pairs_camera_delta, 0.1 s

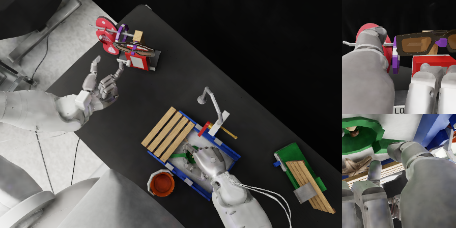R 52 152 931, -53 -1 85, -3 100 -1, 19, tips -40 -85 194, -36 -109 192, -19 -80 96, 0 -82 92, 20 -87 81. L -203 -172 858, 35 -90 -26, 77 12 62, 68, tips -52 63 200, -51 142 200, -17 78 100, 1 80 93, 21 83 84. Camera 998, 0 -21 -98

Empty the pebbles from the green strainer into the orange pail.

R: position x=-2 y=-1 z=+3 rotation rx=+0.1 ry=-0.1 rz=-0.1 grip=+3 thumb thumb_x=+0 thumb_y=+0 thumb_z=+0 index index_x=+0 index_y=+0 index_z=+0 little little_x=+0 little_y=+0 little_z=+0 | L: rotation rx=+0.0 ry=+0.1 rz=+0.0 grip=+2 thumb thumb_x=+0 thumb_y=+1 thumb_z=+0 index index_x=+0 index_y=+0 index_z=+0 ring ring_x=+0 ring_y=+0 ring_z=+0
